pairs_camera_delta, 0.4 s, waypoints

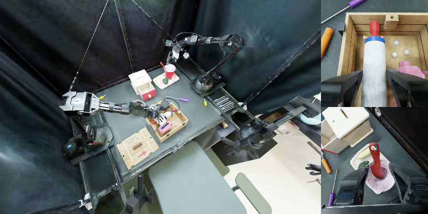R 58 -377 1010, -63 45 63, 9 -77 63, 45. L 21 67 854, 47 14 87, 58 69 -43, 39. Camera 837, 0 -52 -85

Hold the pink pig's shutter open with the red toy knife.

R: position x=-14 y=+2 z=-5 rotation rx=+6.4 ry=-1.7 rz=-4.8 grip=+1 | L: position x=-4 y=+4 z=+5 rotation rx=-0.4 ry=-0.6 rz=+0.2 grip=-39
